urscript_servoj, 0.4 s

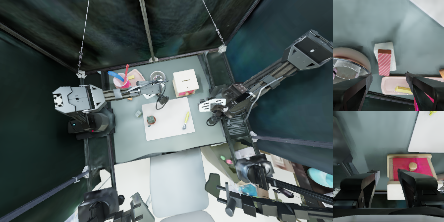R joints 30 -18 45 -26 79 -50, -3 -266 130, 50 1 -87, -1 100 0, 30. L joints 9 29 -4 26 77 60, 169 58 71, 40 23 -89, -50 87 -1, 54. Camera -122 3 715, 16 -3 -99, -20 -98 0
servoj([0.5209, -0.3071, 0.7849, -0.4611, 1.3827, -0.8762]) # right
rq_move(131) # right
servoj([0.1601, 0.5060, -0.0688, 0.4580, 1.3404, 1.0390]) # left
rq_move(29) # left

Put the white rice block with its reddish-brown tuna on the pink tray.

rq_move(130) # right
servoj([0.1591, 0.5892, -0.0576, 0.4782, 1.2539, 1.0178]) # left
rq_move(27) # left
